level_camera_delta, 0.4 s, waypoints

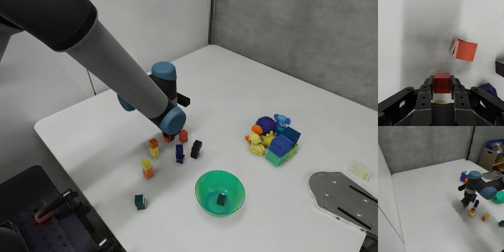R -73 655 646, 0 100 0, 79 0 -61, 24. Camera 707, 1 68 73, 100 -1 0

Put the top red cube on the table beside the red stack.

R494524498500500500481
